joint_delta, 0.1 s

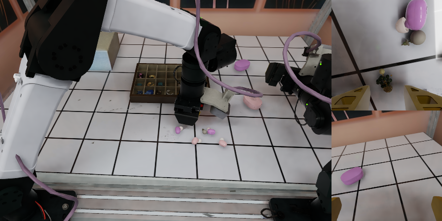R joints -5 90 12 65 2 7, 362 -337 101, 97 -11 -23, -13 -98 -11, 93. L joints -56 128 101 -62 0 48, 248 -45 28, 1 -1 -100, -97 23 -1, 29. Camera -151 4 468, 69 3 -72, 3 -100 -1

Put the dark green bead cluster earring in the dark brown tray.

L505509494513503493499
